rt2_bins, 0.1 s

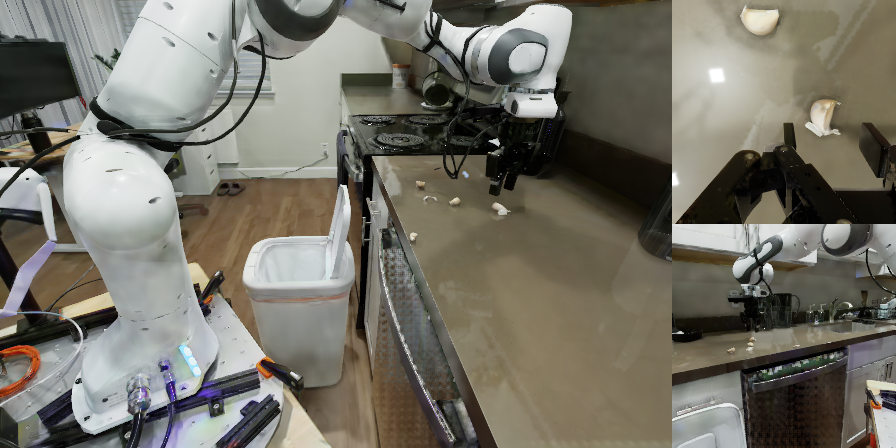R 702 -193 59, 0 0 -100, 99 -11 0, 51. Camera -27 -492 350, 55 68 -49, 78 -63 0

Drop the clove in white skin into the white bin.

0 128 128 128 128 128 128 106
